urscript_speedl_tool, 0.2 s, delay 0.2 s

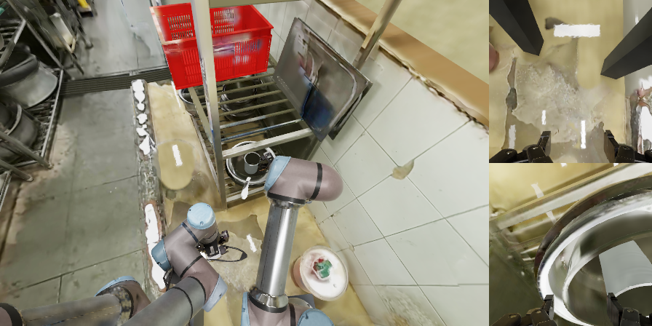R 208 1051 646, -1 80 60, -100 -2 2, 61. L -91 865 130, 3 99 -13, -93 -1 -37, 62. Camera 1432, 4 85 53, 100 -4 0

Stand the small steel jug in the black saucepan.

speedl(in_tool([0.034, -0.037, -0.047, 0.00, 0.00, 0.00]), a=5) # right
rq_move(76) # right
speedl(in_tool([0.000, 0.000, 0.000, 0.00, 0.00, 0.00]), a=5) # left
rq_move(74) # left
